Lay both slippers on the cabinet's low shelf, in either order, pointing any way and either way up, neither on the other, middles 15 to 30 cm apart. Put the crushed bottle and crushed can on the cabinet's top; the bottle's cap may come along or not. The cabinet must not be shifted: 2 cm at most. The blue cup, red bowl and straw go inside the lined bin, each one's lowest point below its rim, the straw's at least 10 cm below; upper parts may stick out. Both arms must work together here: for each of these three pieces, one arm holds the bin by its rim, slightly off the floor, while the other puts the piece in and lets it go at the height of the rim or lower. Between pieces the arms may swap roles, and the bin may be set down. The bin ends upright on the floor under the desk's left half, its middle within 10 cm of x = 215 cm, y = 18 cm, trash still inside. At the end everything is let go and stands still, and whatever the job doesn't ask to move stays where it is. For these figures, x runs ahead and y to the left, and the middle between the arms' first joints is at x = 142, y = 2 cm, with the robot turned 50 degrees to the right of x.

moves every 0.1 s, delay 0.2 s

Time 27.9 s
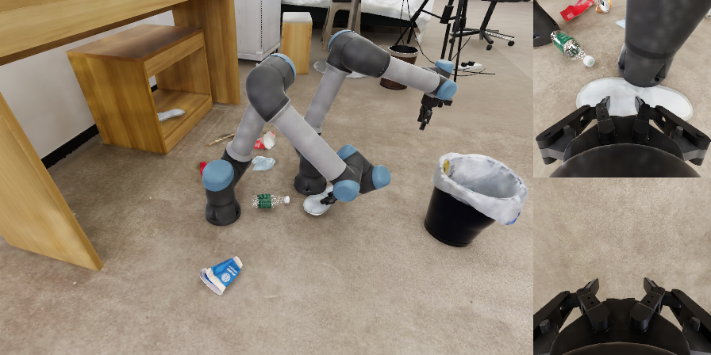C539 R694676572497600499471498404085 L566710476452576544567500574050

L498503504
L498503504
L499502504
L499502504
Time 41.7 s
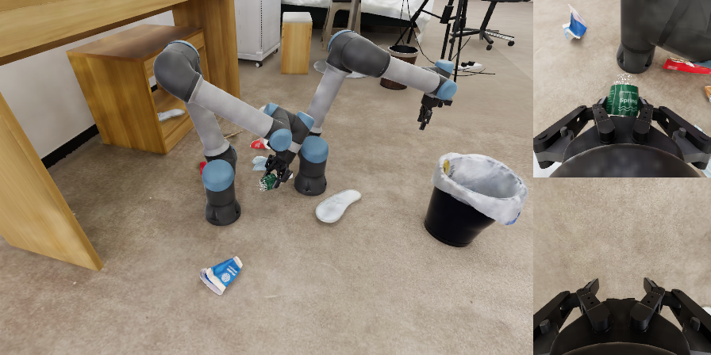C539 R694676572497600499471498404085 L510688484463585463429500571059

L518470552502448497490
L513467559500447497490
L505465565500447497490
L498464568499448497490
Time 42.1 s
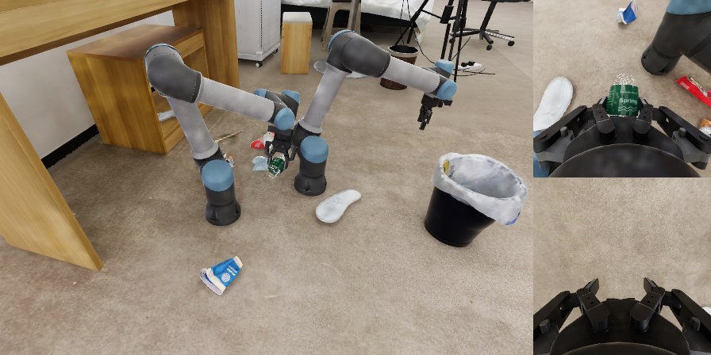C539 R694676572497600499471498404085 L515679500490587451402501522059

L490463569498450498490
L483463567497452497490
L477464563497456497490
L473468556498461497490
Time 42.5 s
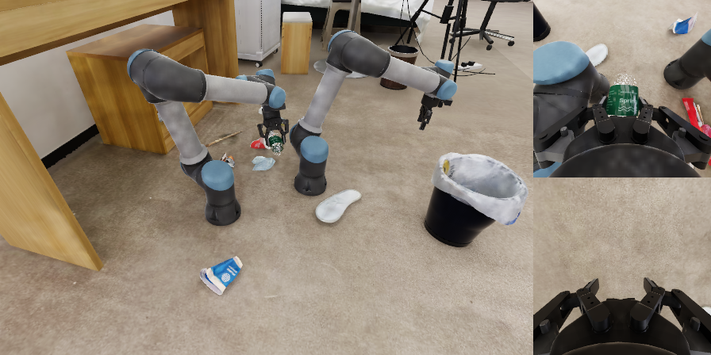C539 R694676572497600499471498404085 L512666524525585454409504459059

L472471548498467497490
L474476539498473497490
L479481529498479497490
L487488518499487498490
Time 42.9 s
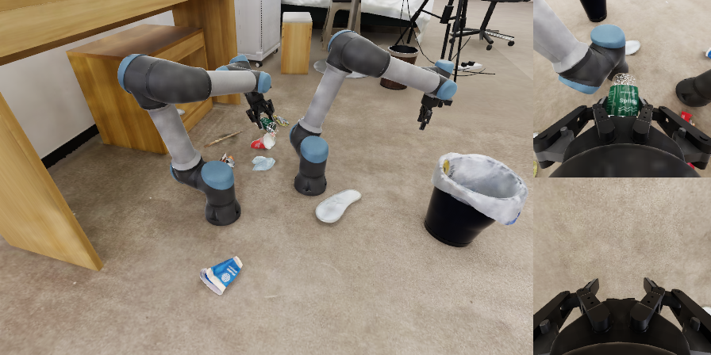C539 R694676572497600499471498404085 L502655542546583467435506424058

L494495508499494499490
L499498502
hold
hold
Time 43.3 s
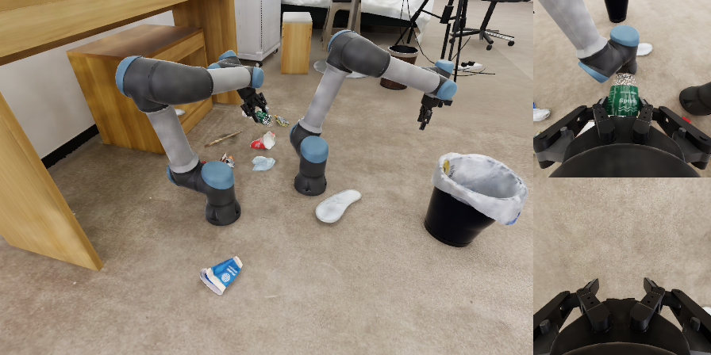C539 R694676572497600499471498404085 L499653546550582472444505417058

hold
L499497504500498500490
L493490513500492499490
L485481526499483497490
L474470539499474494490
L462460548498466491490
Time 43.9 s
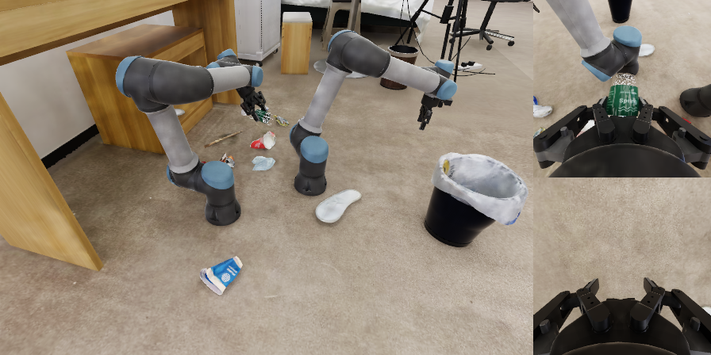C539 R694676572497600499471498404085 L495648552555580478456506410058

L448450554497461489490
L434442556497457487490
L420436553497455486490
L407431546498454484490
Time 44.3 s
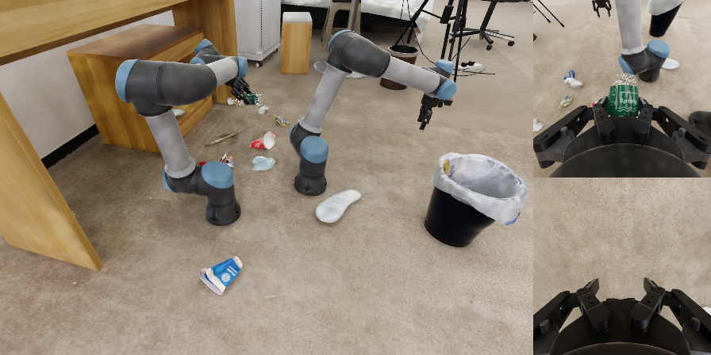C539 R694676572497600499471498404085 L479632569569573503497506400058

L398428535498455482490
L393427522499457481490
L393429508500460481490
L397432495501464482490
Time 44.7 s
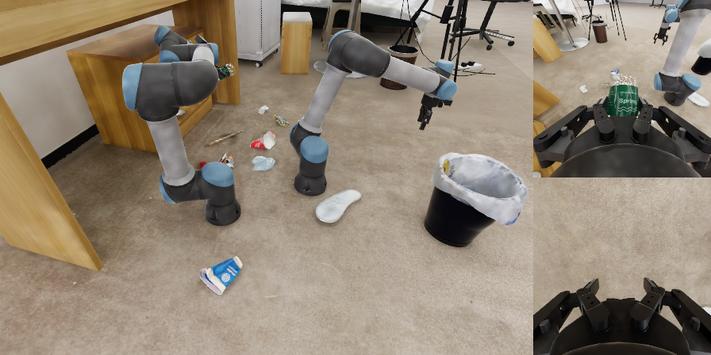C539 R694676572497600499471498404085 L444607582570558542552499415058

L406438485502469483490
L418445479503473485490
L433455477503479488490
L451467480502484491490
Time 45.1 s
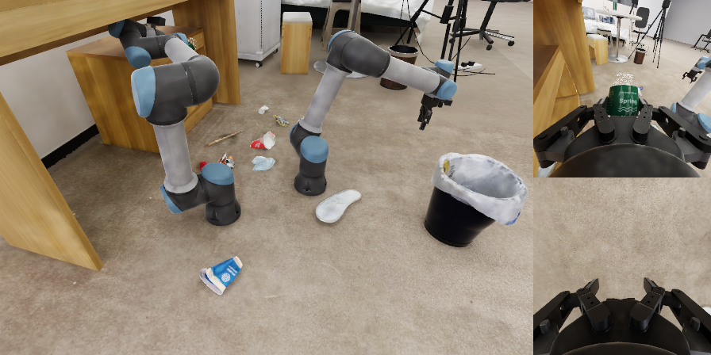C539 R694676572497600499471498404085 L409583577558542570581486443058

L470480487501491495490
L487492494501496497490
L496498499
hold
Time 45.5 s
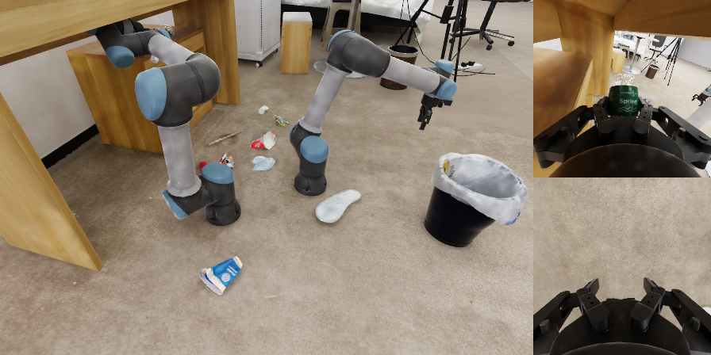C539 R694676572497600499471498404085 L396574572550536579587480454058

L499502501
L499501500
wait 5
L492499510500498502490
L472494536501495505490
L447488569502491509490
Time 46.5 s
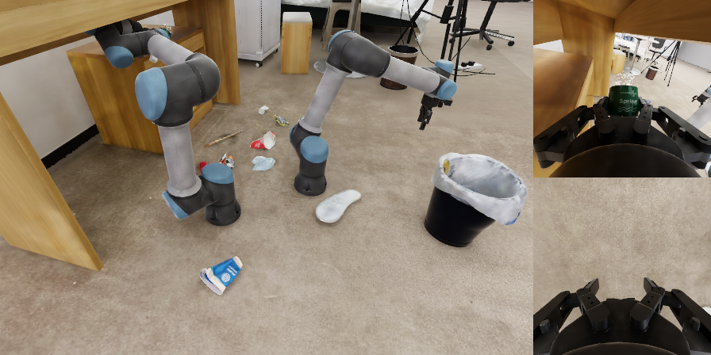C539 R694676572497600499471498404085 L396574572549536579587480455058

L430485594504488511490
L428488602506487511490
L438492592507488509490
L459496564506491506490
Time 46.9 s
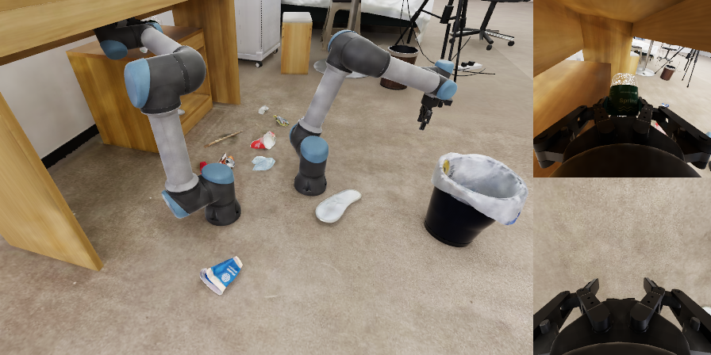C539 R694676572497600499471498404085 L373569601533537587594493467058

L482499530503496503490
L497500508
L502500501
hold
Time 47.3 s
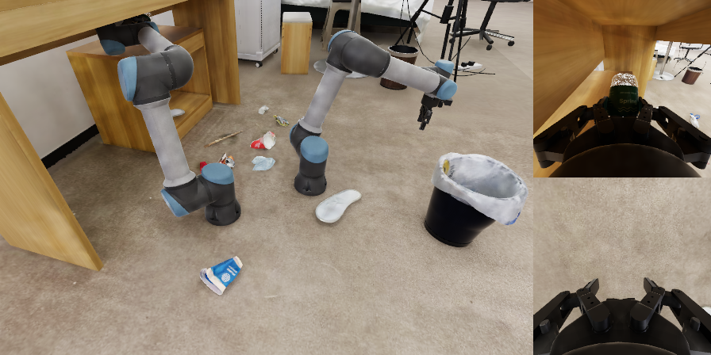C539 R694676572497600499471498404085 L362568616525534591596500473058

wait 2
L500507501498500500490
L500521501494500501490
L500527500493500502490
L501518499495500502490
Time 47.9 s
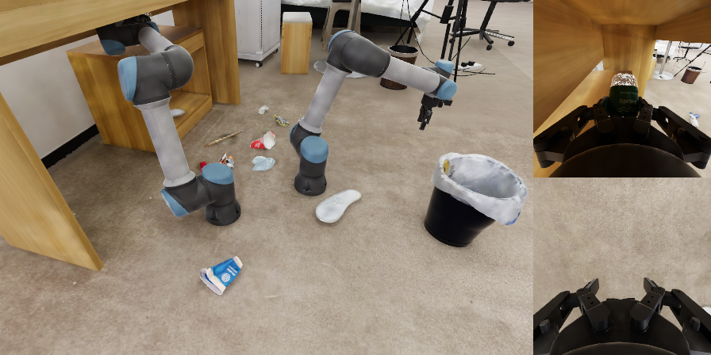C539 R694676572497600499471498404085 L362571617525537590596499473058

L501505499
hold
L502498499
L502498499
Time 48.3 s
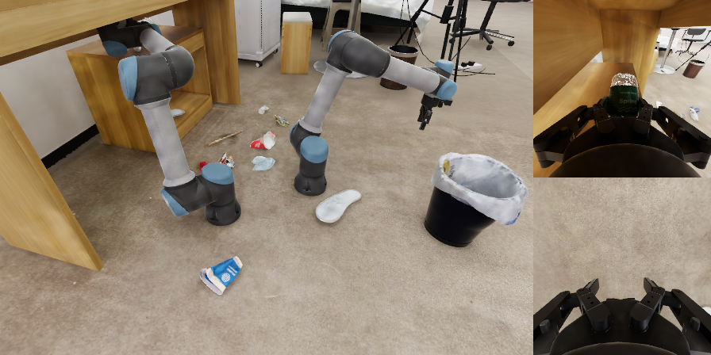C539 R694676572497600499471498404085 L362576617524541588596500474058

L501498499
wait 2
L501499499500500500527
L501499499500500500527
L501499499500500500527
L501500500500500500519
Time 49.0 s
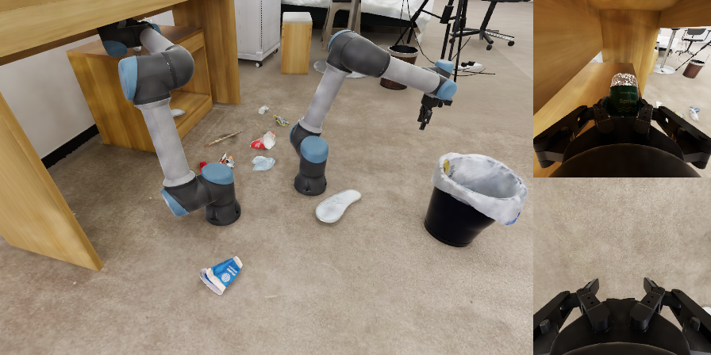C539 R694676572497600499471498404085 L362576617524541588596500474066

L501500500500500500507
hold
hold
hold
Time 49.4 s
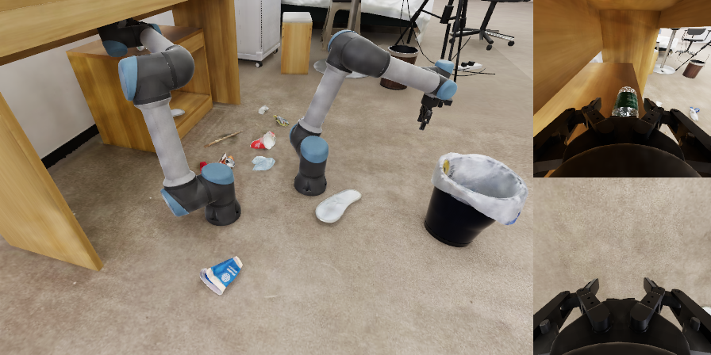C539 R694676572497600499471498404085 L362576617524541588596500474085

hold
hold
hold
hold
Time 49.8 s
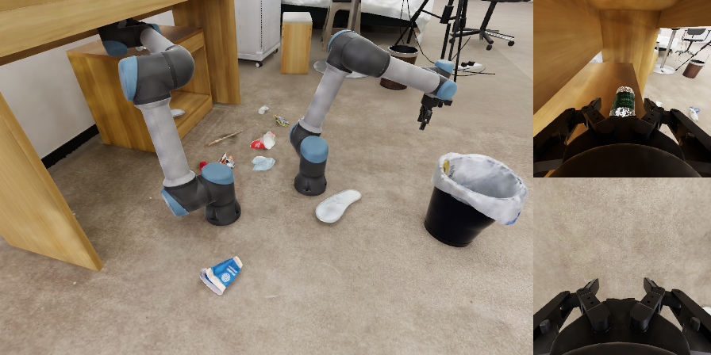C539 R694676572497600499471498404085 L362576617524541588596500474085

L497486490505500499500
L494474481510500497500
L492464473514500496500
L492465473513500496500
L494477482508500498500
L497490492503500499500
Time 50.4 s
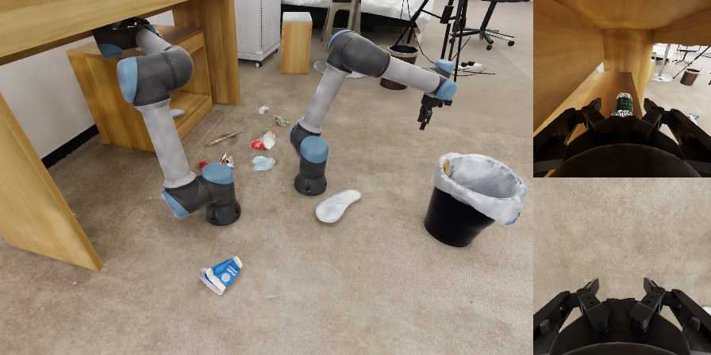C539 R694676572497600499471498404085 L361565609526527593596500473085

L499499498
L499499499
hold
L498499499
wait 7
R499501498499501500500
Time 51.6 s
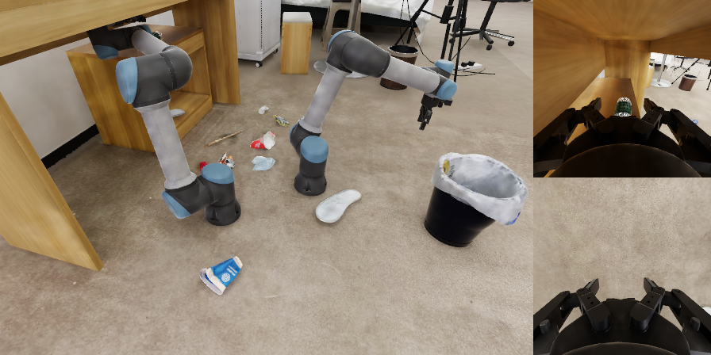C539 R694676571497600499470498405085 L360562607526525593596500473085

R497503494499503500500
R494506488497507501500
R491509481496511502500
R487512474494515503500
R483514467494519503500
R479516462492522504500
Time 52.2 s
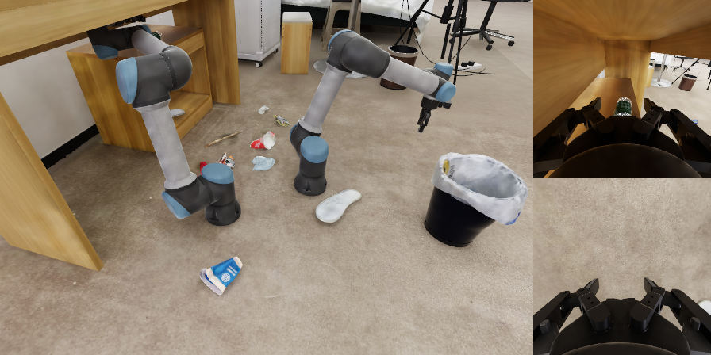C539 R692680566494600495460493409085 L360563607526525593596500473085

R475517458491525504500
R471519455489526504500
R467520453488528503500
R464520451486529503500
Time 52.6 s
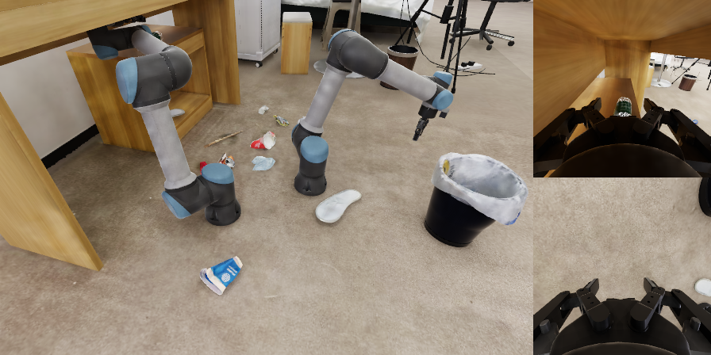C539 R682687549485598485432479429085 L360563607526525593596500473085

R460520450485531502500
R456519450484532502500
R453518451483532502500
R450517452482532502500
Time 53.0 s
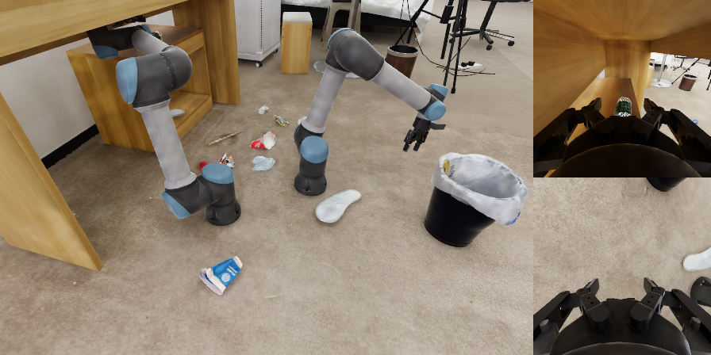C539 R670694534476594476414468460085 L360563607526525593596500473085

R448516454481531501500
R446515456481530500500
R445513459480529500500
R444512462480528499500
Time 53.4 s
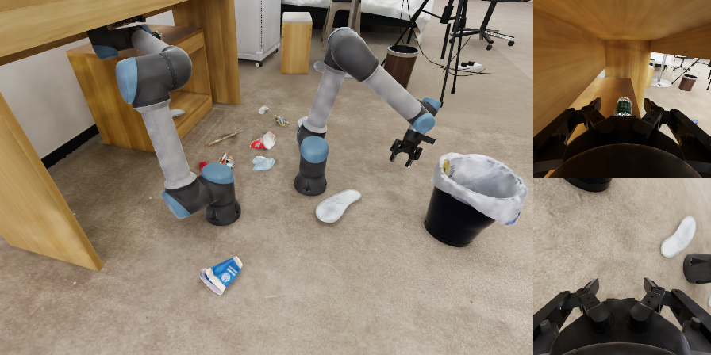C539 R652700517463587467407462504085 L360563607526525593596500473085

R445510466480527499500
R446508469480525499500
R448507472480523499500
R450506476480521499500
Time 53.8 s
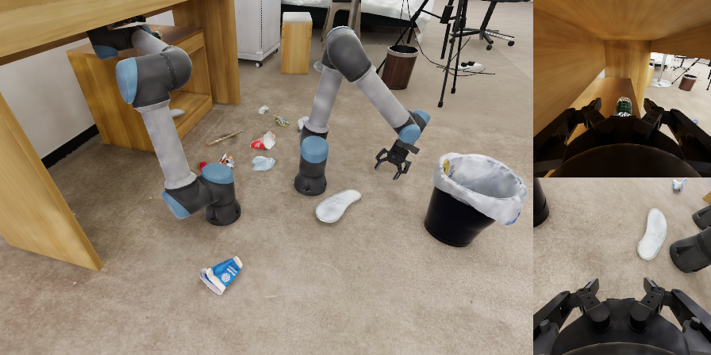C539 R632704504452578461415469543085 L360563607526525593596500473085

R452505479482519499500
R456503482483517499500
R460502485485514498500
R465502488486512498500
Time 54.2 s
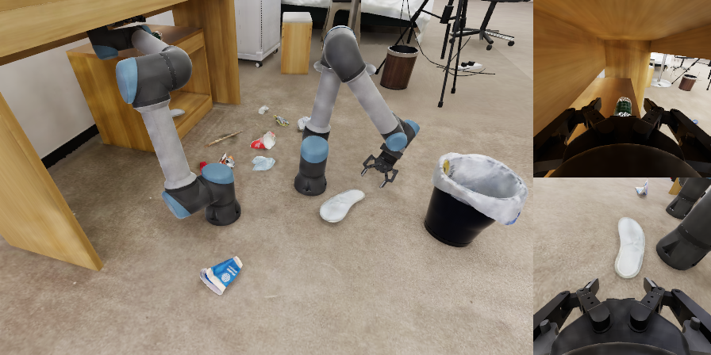C539 R615706496442569456429484568085 L360563607526525593596500473085

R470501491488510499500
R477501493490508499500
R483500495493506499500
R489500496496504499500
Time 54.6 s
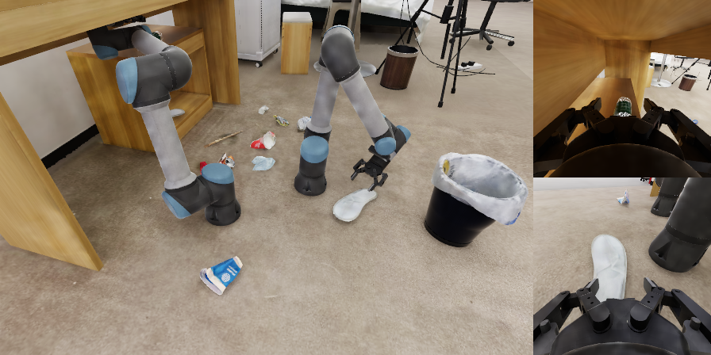C539 R603707492437563454439498579085 L360563607526525593596500473085

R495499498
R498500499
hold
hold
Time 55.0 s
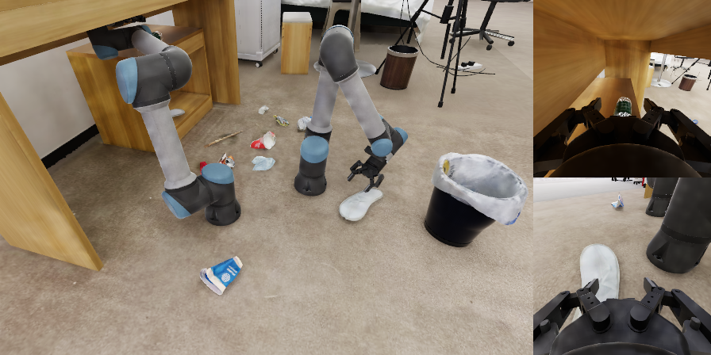C539 R601707491436562454441500581085 L360563607526525593596500473085

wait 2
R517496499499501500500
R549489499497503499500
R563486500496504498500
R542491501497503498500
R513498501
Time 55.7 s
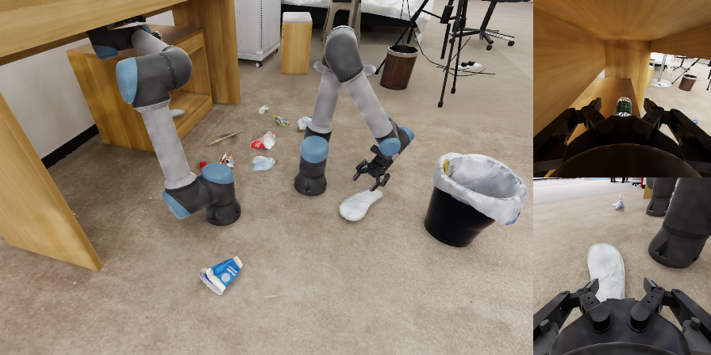C539 R614704491436561454444503583085 L360563607526525593596500473085

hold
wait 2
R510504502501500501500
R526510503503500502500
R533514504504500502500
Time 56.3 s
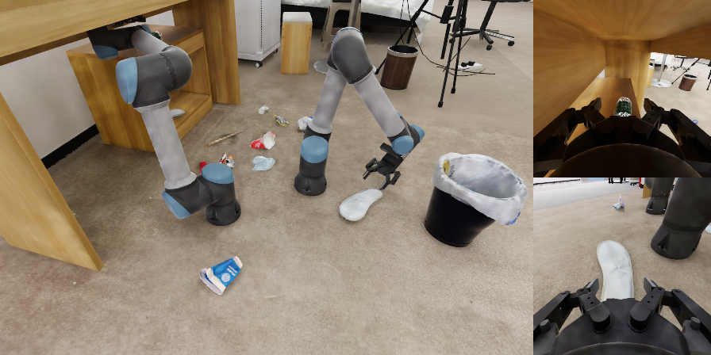C539 R619704491435561454445503583085 L360563607526525593596500473085

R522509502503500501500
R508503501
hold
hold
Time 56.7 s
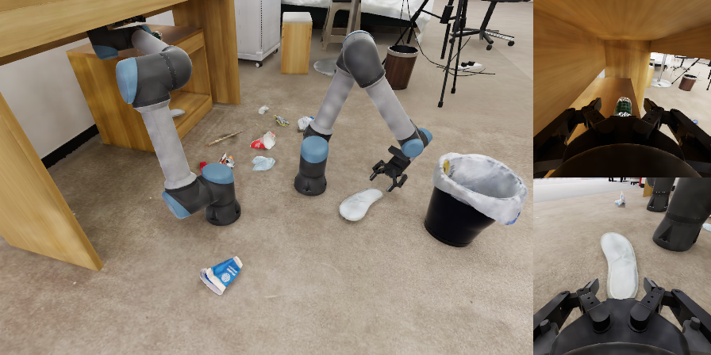C539 R626707492434562456445500583085 L360563607526525593596500473085

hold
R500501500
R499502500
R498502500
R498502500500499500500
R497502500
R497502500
